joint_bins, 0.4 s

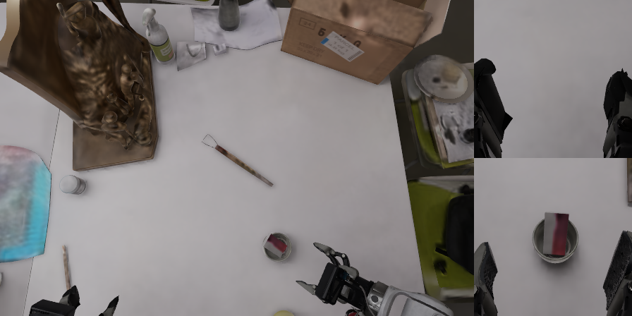R joints -13 -22 -5 -125 -22 1 19, 381 -66 216, 43 73 -53, 87 -50 0, 90. L joints -37 46 39 -131 26 -10 -39, 329 418 242, 75 -16 -64, -22 -98 0, 80. Camera 461 99 940, 25 -1 -97, -3 -100 0

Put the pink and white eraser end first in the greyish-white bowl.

done
